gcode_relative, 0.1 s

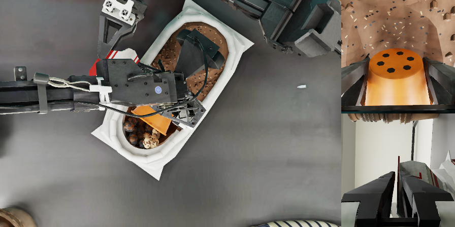R 126 126 129, -89 46 1, 1 4 -100, 1. L 42 12 55, -2 1 -100, -58 -81 0, 57. Camera 3 0 868, 1 0 -100, 1 -100 0

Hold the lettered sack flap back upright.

T1 G91 G1 X0.0 Y0.0 Z-0.6 A0.0 B0.0 C0.0 S0.0
T2 G91 G1 X-4.0 Y3.1 Z-0.1 A1.5 B1.9 C0.0 S16.3
